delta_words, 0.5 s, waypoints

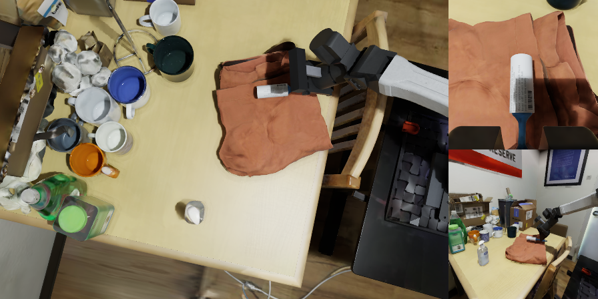R 205 1050 274, -55 83 -2, -4 -1 100, 8. Camera 1150, 0 99 11, 100 0 0

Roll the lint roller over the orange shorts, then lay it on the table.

R left 21 down 20 near 87 tipnear 1 ccw 11 tipright 3 close 8
